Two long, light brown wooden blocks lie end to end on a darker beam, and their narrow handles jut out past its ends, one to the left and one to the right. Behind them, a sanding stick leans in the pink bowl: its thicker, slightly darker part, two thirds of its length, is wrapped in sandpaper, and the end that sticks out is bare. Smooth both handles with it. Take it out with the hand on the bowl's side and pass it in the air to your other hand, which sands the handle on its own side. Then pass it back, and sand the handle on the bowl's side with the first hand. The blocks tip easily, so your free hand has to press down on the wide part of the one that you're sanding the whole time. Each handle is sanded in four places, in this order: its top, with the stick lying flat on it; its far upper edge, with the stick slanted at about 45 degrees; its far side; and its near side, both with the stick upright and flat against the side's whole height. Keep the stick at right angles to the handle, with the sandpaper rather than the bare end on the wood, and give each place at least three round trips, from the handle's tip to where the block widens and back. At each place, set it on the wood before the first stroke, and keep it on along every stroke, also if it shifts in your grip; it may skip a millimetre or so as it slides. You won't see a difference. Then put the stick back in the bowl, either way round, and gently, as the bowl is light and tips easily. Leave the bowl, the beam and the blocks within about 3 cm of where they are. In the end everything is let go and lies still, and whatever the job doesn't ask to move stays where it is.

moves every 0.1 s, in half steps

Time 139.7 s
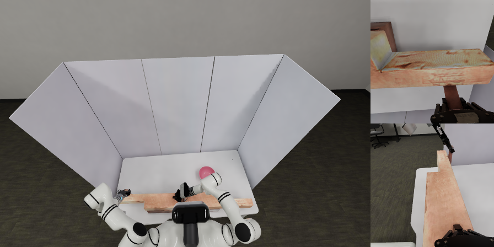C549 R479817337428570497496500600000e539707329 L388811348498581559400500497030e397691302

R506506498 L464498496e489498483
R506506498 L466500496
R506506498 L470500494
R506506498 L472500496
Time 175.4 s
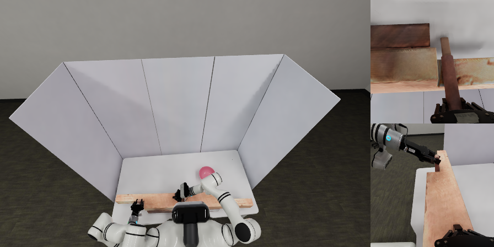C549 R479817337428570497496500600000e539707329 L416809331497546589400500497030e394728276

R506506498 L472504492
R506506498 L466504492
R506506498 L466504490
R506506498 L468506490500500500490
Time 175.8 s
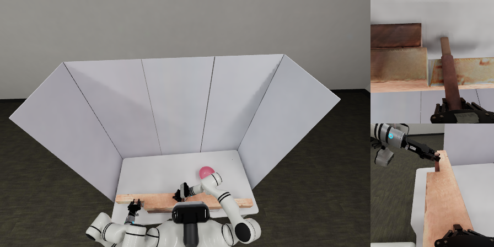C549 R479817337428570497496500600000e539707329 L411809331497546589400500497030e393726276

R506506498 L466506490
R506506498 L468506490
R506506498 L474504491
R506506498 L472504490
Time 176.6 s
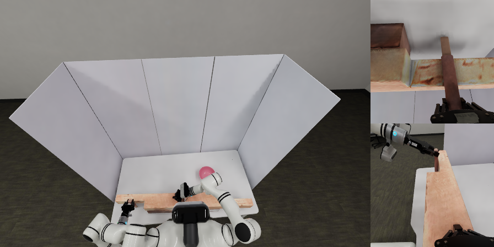C549 R479817337428570497496500600000e539707329 L399809330497545589400501496030e392723275

R506506498 L467506488
R506506498 L467506488498500502490
R506506498 L472506490
R506506498 L474504491
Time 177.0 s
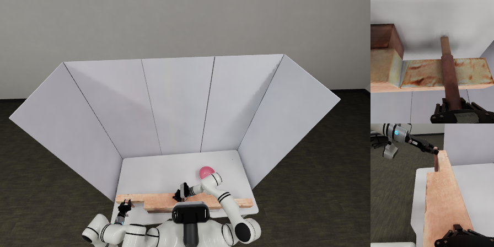C549 R479817337428570497496500600000e539707329 L394809330497545589400501497030e391723274

R506506498 L471504488
R506506498 L465506488500500502490
R506506498 L466506490
R506506498 L472506490
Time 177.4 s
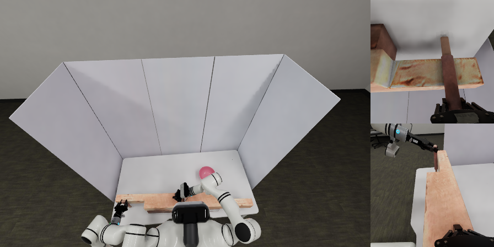C549 R479817337428570497497500600000e539707329 L388809329497544590400500497030e391723272

R506506498 L470506490
R506506498 L469506488
R506506498 L475506489
R506506498 L479508489
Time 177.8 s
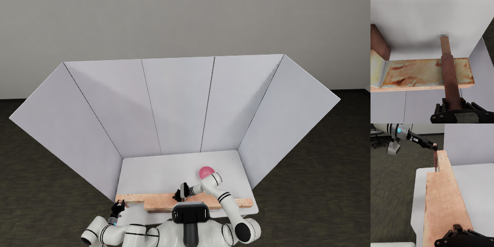C549 R479817337428570497497500600000e539707329 L382808329497543590400500497030e391723271

R506506498 L478508491
R506506498 L480508491
R506506498 L483508489
R506506498 L485508489
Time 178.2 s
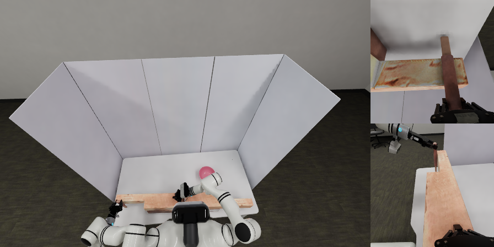C549 R479817337428570497497500600000e539707329 L379808329497543590400500497030e391724271

R506506498 L485508489
R506506498 L486508491
R506506498 L487508489498500500490
R506506498 L489508489
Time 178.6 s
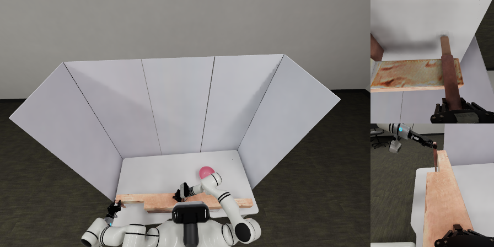C549 R479817337428570497497500600000e539707329 L376809329497543590400500497030e392724270

R506506498 L491506489
R506506498 L492506492
R506506498 L490506491
R506506498 L492506492
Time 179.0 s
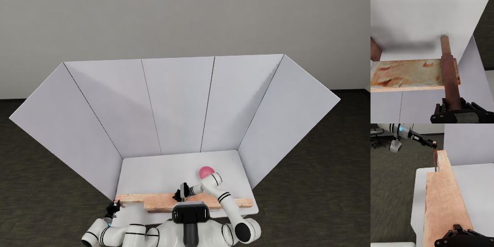C549 R479817337428570497497500600000e539707329 L374808329498543590400500497030e392725269

R506506498 L492508492
R506506498 L492508492
R506506498 L492508492
R506506498 L495508490
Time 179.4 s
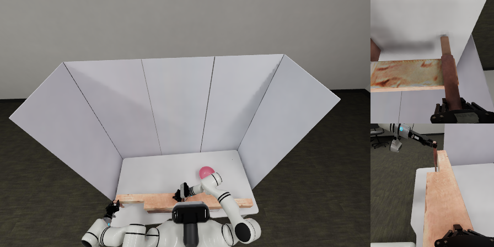C549 R479817337428570497497500600000e539707329 L373808329498543590400500497030e392725269

R506506498 L495506490
R506506498 L494506492498498500490
R506506498 L492506492
R506506498 L492506492
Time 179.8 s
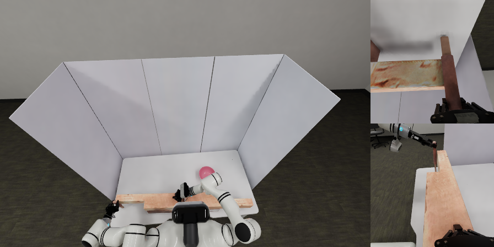C549 R479817337428570497497500600000e539707329 L373809328497543590400500497030e392726269

R506506498 L492506494
R506506498 L492506494
R506506498 L492506492
R506506498 L492506492
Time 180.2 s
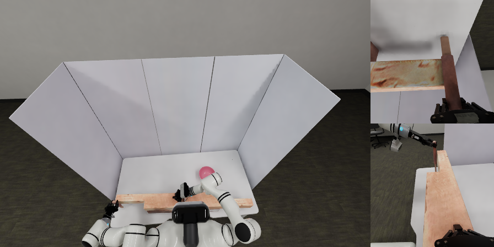C549 R479817337428570497497500600000e539707329 L372809328497543590400500497030e392726268

R506506498 L496506492
R506506498 L498508492
R506506498 L498508492
R506506498 L496506492
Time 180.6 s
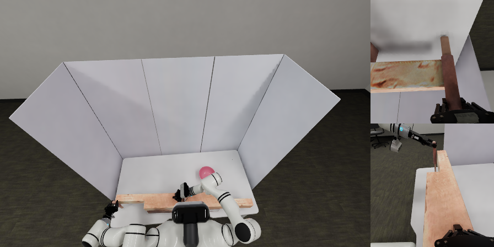C549 R479817337428570497497500600000e539707329 L371809328497543590400500497030e392726268

R506506498 L498504494
R506506498
R506506498
R506506498
R506506498
R506506498
R506506498
R506506498
R506506498
R506506498 L501496490
R506506498 L501492478
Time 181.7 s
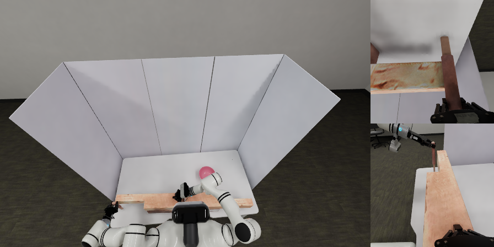C549 R479817337428570497497500600000e539707329 L372809326497544590400500496030e392726267

R506506498 L499490478
R506506498 L503488488
R506506498 L506486494
R508494500 L506486498
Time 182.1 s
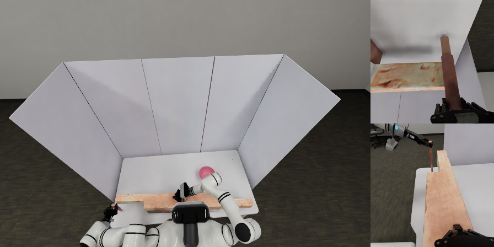C549 R479817337429570497497500600000e539706329 L372808323496544590400500496030e391724266

R510482501 L504486502
R504472500500500502500 L504486502
R500466504e514476509 L504486500
R506468504 L506486500
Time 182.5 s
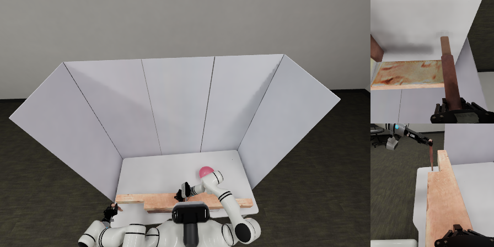C549 R482813336429571497497501600000e540702330 L373806322496544590400500496030e390722267

R510474507 L506488502
R510474505 L504488502
R512474503 L504486502
R510476503 L504488502
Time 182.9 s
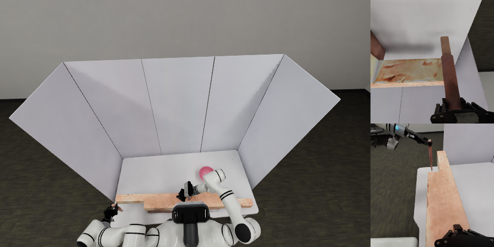C549 R487810337430571497497501600000e543699331 L374804322496544590400500496030e390720267

R510476503 L506488504500500498490
R514476503 L506488502498498498490
R512478505 L504486504
R512478505502500502514 L502488504496498496490
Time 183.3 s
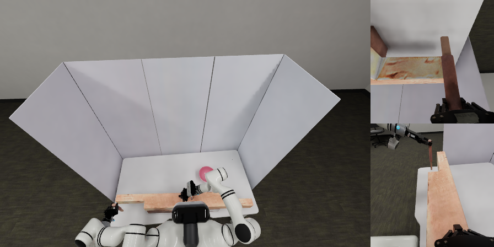C549 R491808337430571497497501600001e545696332 L375802322496546589400502494030e388717269

R514478503502500502507 L504488502492496492490
R510480505 L502488504492494492490
R512480505 L502486504494494494490
R516480503 L502486504494494492490
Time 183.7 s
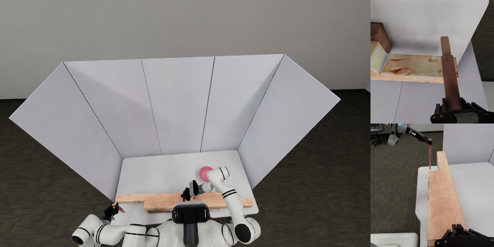C549 R496805337430571497497500600004e547694333 L376801321495551586401508490030e387711272

R514482503500500504505 L502488504494496494490
R512482503500500504511 L502488506494496494490
R516480501500500504509 L504488504492494492490
R514482503 L504486506494496494490
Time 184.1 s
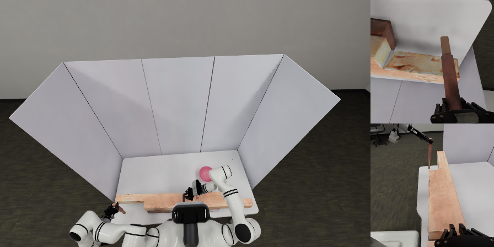C549 R500803337430571497496501600014e550692333 L377799322495556583402513485030e386705274

R512482503500500502507 L504486508494496494490
R516482503500500502506 L504488506492494492490
R512482503 L504488506494496494490
R512482503502500504507 L502486506494496494490
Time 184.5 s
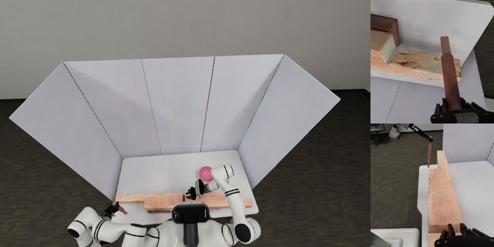C549 R505802337431572497496501600021e552690334 L378797322495560580404518480030e386699277

R516482503502500504507 L504488506492494492490
R514482505 L502488508494496494490
R514482503500502504507 L504488508494496494490
R516482503500500504506 L504488506492494492490
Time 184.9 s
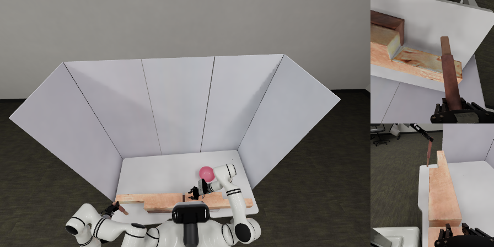C549 R510800337431572497496501600030e555689334 L379796322495565576406522475030e387693279

R514484503 L504486508494496494490
R512482503502500504507 L502486508494496494490
R516482503502502504506 L504488508492494492490
R514484503 L503488510494496494490
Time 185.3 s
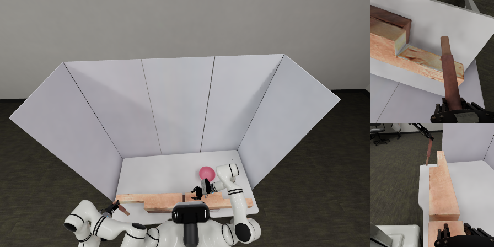C549 R515798337431572498497500600037e558687334 L380794323496569572408526470030e388687281

R514484503500500502507 L503488510494496494490
R518482503500500502507 L504488506492494492490
R514482505 L503488510494496494490
R512482505500500504507 L503488510494496496490
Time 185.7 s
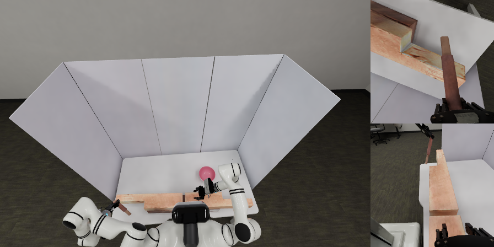C549 R520796337431572497497501600045e561686335 L381793324497573568411529464029e390681282

R516482503500500504506 L504488508494494492490
R514484505 L503488510494496494490
R514484505 L502488508494498496490
R516482503 L505488510494496492490
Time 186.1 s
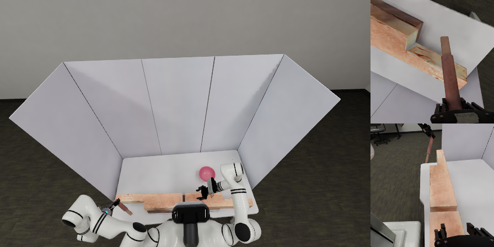C549 R525794337431572497497501600049e564685335 L382791325499577564415533459029e391676283

R514482505 L503490510494496494490
R512482505 L503488510494496494490
R516482505 L504488508492494492490
R514482505 L501488510494496494490
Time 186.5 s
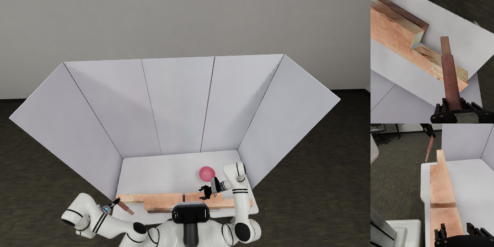C549 R529792337431572497497501600049e567684334 L382790325501580559419535453029e393671283

R514482505 L503488512494498494490
R516482503 L503490510492496494490
R514484505 L501488512494496496490
R514482505 L503488512494496494490
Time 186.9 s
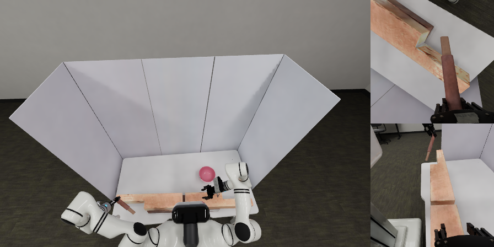C549 R534790337431572497497501600049e569683334 L383788327503584555423537448029e395667283

R516480505 L503490510494496492490
R514482505 L501490512496498496490
R512480505 L501490510494498496490
R516480505 L503488510492496492490
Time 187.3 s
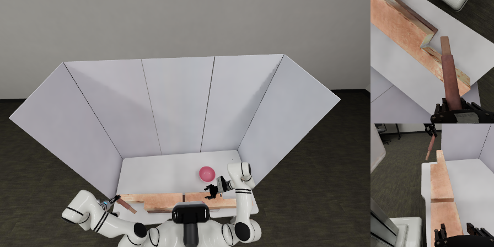C549 R539788337431572497497501600049e572681334 L384787327506586550428539442029e397665284

R514480505 L503488514494498494490
R514480505 L505490514494498496490
R514478505 L505492512494496494490
R512480505502500502500 L505490514496498494490
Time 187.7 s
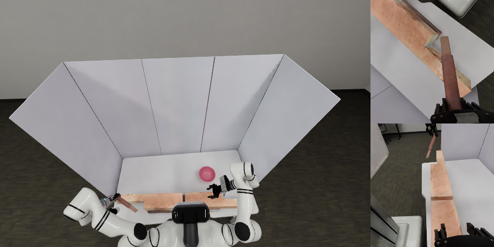C549 R543785337431572497497501600049e575680333 L384785329508588546433539437029e399663286

R510480505 L507492512496500494490
R508478504 L507492512494500494490
R506478506 L507494512494498494490
R504480506 L509494513496500496490
